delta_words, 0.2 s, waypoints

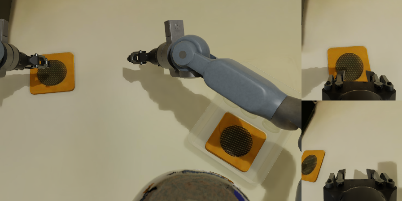R -46 1033 601, -49 77 40, 87 41 28, 51. L -336 1026 571, 21 91 37, 98 -20 -4, 52. Camera 1128, 0 91 40, 100 0 0

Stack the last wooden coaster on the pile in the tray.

R left 15 down 25 away 13 ccw 2 close 1 L left 45 down 25 away 12 ccw 3 close 1
